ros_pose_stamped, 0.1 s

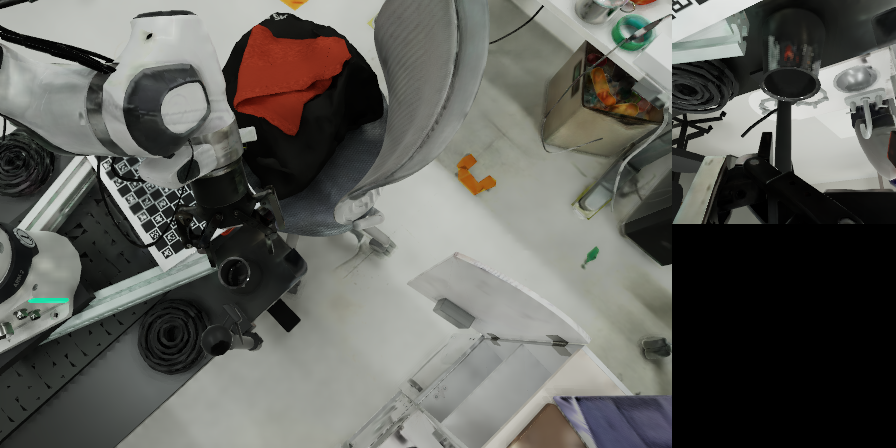R 215 274 286, 58 -33 -74, 48 88 -2, 85. Camera 392 309 950, -18 16 -97, 66 75 0
pose: {position: {x: 0.2153, y: 0.2743, z: 0.2859}, orientation: {x: 0.227, y: 0.906, z: -0.099, w: 0.344}}
gripper: {position: 0.0848}

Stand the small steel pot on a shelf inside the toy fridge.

pose: {position: {x: 0.2062, y: 0.2682, z: 0.2761}, orientation: {x: 0.241, y: 0.898, z: -0.095, w: 0.357}}
gripper: {position: 0.0849}
